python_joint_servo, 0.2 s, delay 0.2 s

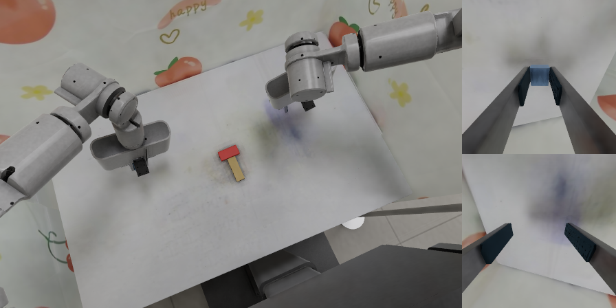R joints 1 95 -22 -67 -85 -84 71, 451 -238 84, 0 -24 -97, -1 97 -24, 79. L joints -11 89 38 -61 69 -75 -53, 456 237 86, 0 24 -97, -1 97 24, 26. Camera 216 73 833, 22 -9 -97, -39 -92 0
right.servo_j([0.020, 1.652, -0.377, -1.176, -1.486, -1.458, 1.232])
right.gripper.move(0.079)
left.servo_j([-0.192, 1.548, 0.662, -1.070, 1.205, -1.305, -0.928])
left.gripper.move(0.026)

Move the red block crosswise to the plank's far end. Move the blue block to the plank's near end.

right.servo_j([0.023, 1.648, -0.380, -1.181, -1.484, -1.456, 1.233])
left.servo_j([-0.189, 1.560, 0.657, -1.078, 1.215, -1.299, -0.946])
left.gripper.move(0.015)
